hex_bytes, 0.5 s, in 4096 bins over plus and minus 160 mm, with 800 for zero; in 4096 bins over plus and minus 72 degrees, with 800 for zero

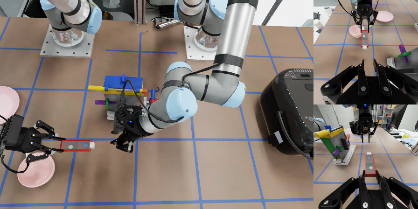R -283 695 205, 82 58 2, 3 0 -100, 37. L -99 664 225, -63 78 -2, -2 1 100, 33. Camera 823, 6 88 47, 100 -7 0

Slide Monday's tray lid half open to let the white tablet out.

8047FB803800800800FFF8767B88677FF8097FD9DC
